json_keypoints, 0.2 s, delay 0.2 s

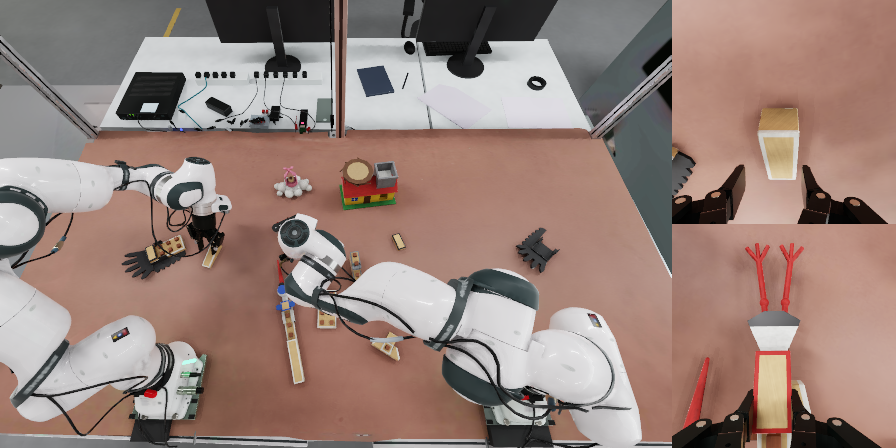R 355 137 94, 22 11 -97, 47 -88 1, 32. L 386 485 49, -48 16 -86, -31 -95 -1, 50. Camera 1 -1 1046, 44 1 -90, 1 -100 -1
{"right": {"points": [328.4, 123.8, 210.3, 343.0, 159.8, 93.8, 367.4, 114.1, 94.3]}, "left": {"points": [443.7, 465.5, 153.0, 375.5, 451.5, 49.1, 397.3, 518.4, 49.6]}}

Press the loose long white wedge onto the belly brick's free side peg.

{"right": {"points": [328.4, 123.8, 210.3, 350.4, 145.9, 94.0, 360.0, 128.0, 94.2]}, "left": {"points": [432.5, 465.3, 125.1, 365.3, 448.9, 20.9, 386.5, 516.2, 20.5]}}
